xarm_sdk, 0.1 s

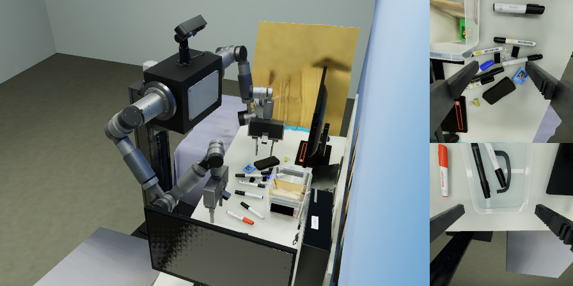R 381 -237 179, 1 0 -100, 21 -98 0, 91. L 364 210 177, 1 -6 -100, -94 -34 1, 61. Base. Camera 982 -1209 1285, -44 70 -56, 85 53 0
right.set_servo_cartesian([381.0, -236.6, 179.4, 179.9, -0.4, 12.2])
right.set_gripper_position(843)
left.set_servo_cartesian([363.7, 209.7, 177.1, 179.4, -3.2, -70.3])
left.set_gripper_position(564)
base.move(0.0, 0.0, 0.0)

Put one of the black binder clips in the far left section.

right.set_servo_cartesian([381.2, -236.5, 179.4, 179.9, -0.4, 12.1])
right.set_gripper_position(850)
left.set_servo_cartesian([360.7, 207.5, 147.0, 177.4, -7.4, -70.7])
left.set_gripper_position(565)
